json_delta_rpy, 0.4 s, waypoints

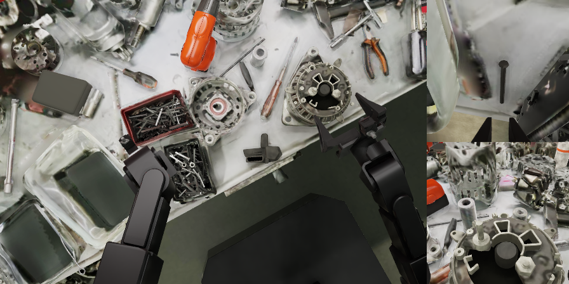R 448 -227 187, 95 -1 -32, -1 -100 0, 99. L 500 201 78, -22 7 -97, 13 -99 -10, 12. Camera 455 74 1212, 6 -3 -100, -48 -88 0

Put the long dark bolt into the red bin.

{"left": {"position": {"x": -3.7, "y": 2.2, "z": -53.2}, "rotation": {"roll": 1.2, "pitch": 0.1, "yaw": -1.0}, "grip": 0.13}}
